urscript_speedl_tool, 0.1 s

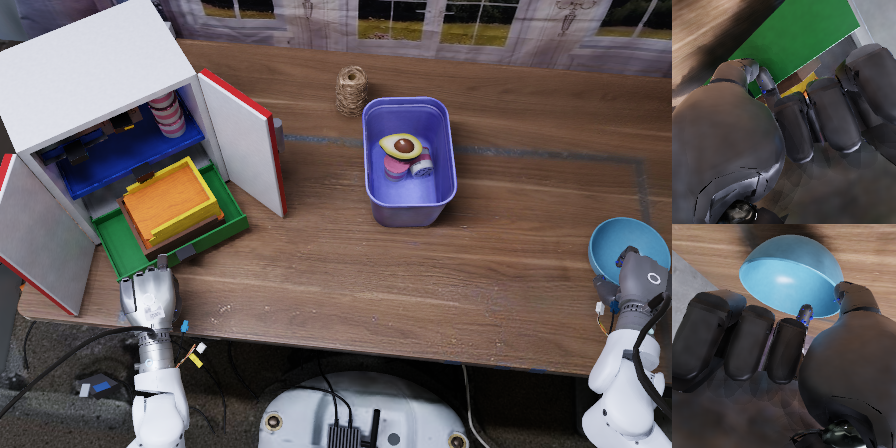R 502 1019 408, 11 92 37, -78 31 -54, 30, tips -55 -143 235, -52 -179 234, -22 -139 132, -6 -145 127, 10 -152 120. L -319 1061 433, -19 74 64, -42 -65 63, 0, tips -44 164 216, -46 170 217, -24 151 121, -4 154 117, 18 153 117. Camera 1118, 0 90 45, 100 0 0

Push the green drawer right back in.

speedl(in_tool([0.000, 0.000, 0.000, 0.00, 0.00, 0.00]), a=5) # right
rq_move(168) # right
set_thumb([0.000, 0.000, 0.000]) # right
set_index([0.000, 0.000, 0.000]) # right
set_middle([0.000, 0.000, 0.000]) # right
set_ring([0.000, 0.000, 0.000]) # right
set_little([0.000, 0.000, 0.000]) # right
speedl(in_tool([0.009, 0.112, 0.092, 0.00, 0.00, 0.00]), a=5) # left
rq_move(255) # left
set_thumb([0.000, 0.000, 0.000]) # left
set_index([0.000, 0.000, 0.000]) # left
set_middle([0.000, 0.000, 0.000]) # left
set_ring([0.000, 0.000, 0.000]) # left
set_little([0.000, 0.000, 0.000]) # left
